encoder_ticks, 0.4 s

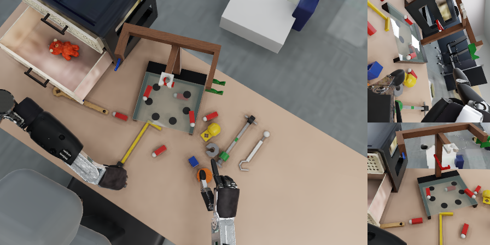R joints 3 -62 8 -113 16 -12 -32, 340 -271 145, 76 62 -20, 40 -20 89, 69, tips 22 -3 163, 10 80 151, -2 34 79, -16 33 80, -26 24 71. L joints -94 26 -98 -106 -27 15 -34, 210 -9 12, 18 5 -98, -14 -99 -8, 19, tips -23 27 160, -10 55 147, 2 34 81, 17 32 80, 27 23 72. Camera 226 -231 1097, 21 8 -97, 39 -92 1
2082,1344,2137,762,2234,1910,1686,69,22,-3,163,10,80,151,-2,34,79,-16,33,80,-26,24,71,983,2349,931,846,1737,2219,1663,19,-23,27,160,-10,55,147,2,34,81,17,32,80,27,23,72

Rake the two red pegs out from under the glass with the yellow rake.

2082,1344,2137,762,2234,1910,1686,73,22,-2,163,10,80,151,-2,34,79,-16,33,80,-26,24,71,976,2355,958,973,1770,2132,1690,0,-23,27,160,-10,55,147,2,34,81,17,32,80,27,23,72
